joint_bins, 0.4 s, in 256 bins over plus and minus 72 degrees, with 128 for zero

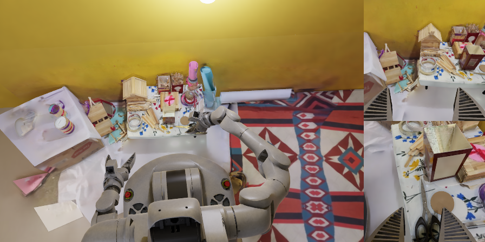R joints -19 -44 -55 -86 14 -33 43, 518 -99 52, 19 48 -86, 94 -34 2, 70. L joints 108 0 -10 -159 -5 51 -7, 338 261 218, 76 -3 -65, -2 -100 1, 119. Camera 33 -26 1411, 36 -2 -93, -10 -99 -1

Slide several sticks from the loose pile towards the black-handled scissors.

107 161 146 111 139 86 74 154 128 128 128 128 128 128 128 252
